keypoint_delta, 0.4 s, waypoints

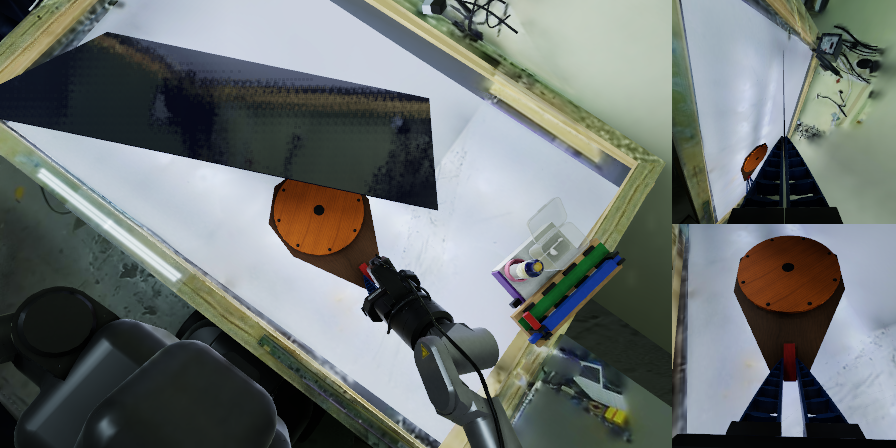R 108 906 75, -38 78 50, 79 0 61, 16. L -559 650 317, 51 59 63, 13 -78 62, 2. Camera 927, 4 98 20, 100 -4 0

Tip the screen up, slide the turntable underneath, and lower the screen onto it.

R481498514513499510488499490 L500500500499503497501497503
